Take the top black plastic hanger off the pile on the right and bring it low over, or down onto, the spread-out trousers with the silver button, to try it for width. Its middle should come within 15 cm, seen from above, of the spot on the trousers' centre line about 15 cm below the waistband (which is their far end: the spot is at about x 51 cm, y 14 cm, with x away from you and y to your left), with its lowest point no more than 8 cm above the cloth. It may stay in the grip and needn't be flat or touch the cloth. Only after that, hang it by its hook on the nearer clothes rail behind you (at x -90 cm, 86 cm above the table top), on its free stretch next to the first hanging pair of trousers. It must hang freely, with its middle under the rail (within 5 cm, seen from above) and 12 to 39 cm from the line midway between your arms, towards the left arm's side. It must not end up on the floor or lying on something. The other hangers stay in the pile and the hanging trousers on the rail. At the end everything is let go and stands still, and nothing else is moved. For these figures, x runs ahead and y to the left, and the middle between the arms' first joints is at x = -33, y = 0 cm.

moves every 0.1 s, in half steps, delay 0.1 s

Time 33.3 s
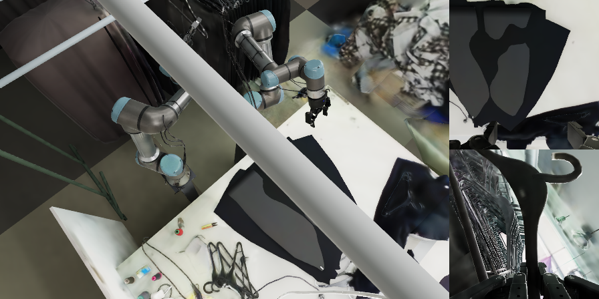C569 R466749518549485586531411467016 L615787390533588466574498567088

R469494528
R468496531
R473498528
R475502526
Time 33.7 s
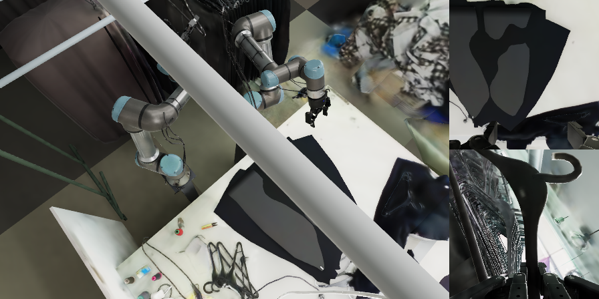C569 R463749521549484586530411466016 L615787390533588466574498567088

R476504525
R482504519
R483506518
R485508516
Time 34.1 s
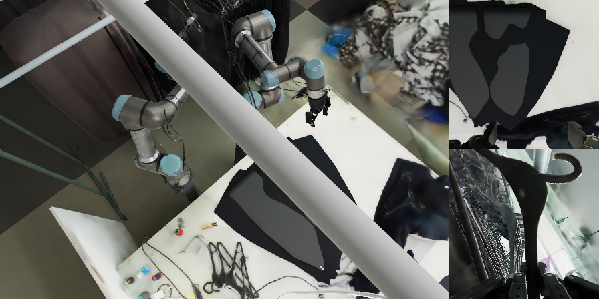C569 R460749524549484586530411466016 L615787390533588466574498567088

R486510515
R486512515
R487514512
R488514511
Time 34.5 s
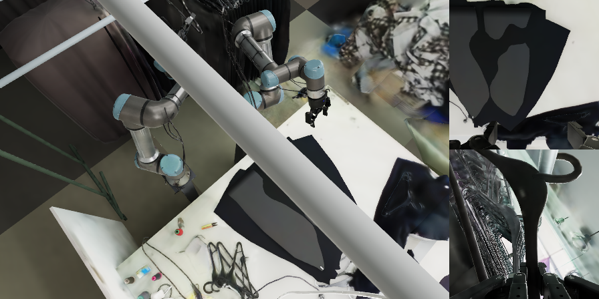C569 R458750526549484586530411466016 L615787390533588466574498567088

R492512509
R493512508
R495512506
R495512506
